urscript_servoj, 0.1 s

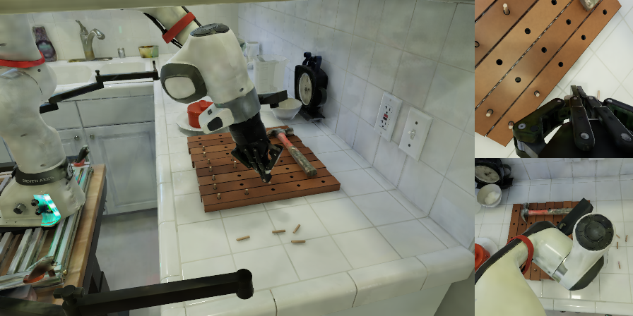R joints -9 5 -14 -136 17 160 98, 544 -229 88, 34 -5 -94, 65 -70 28, 4. Camera 344 -796 500, 19 83 -52, 97 -23 0
servoj([-0.1566, 0.0958, -0.2413, -2.3663, 0.2939, 2.7937, 1.7058])
rq_move(243)

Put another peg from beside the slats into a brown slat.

servoj([-0.0908, 0.0613, -0.2607, -2.3510, -0.0618, 2.6731, 1.9065])
rq_move(255)
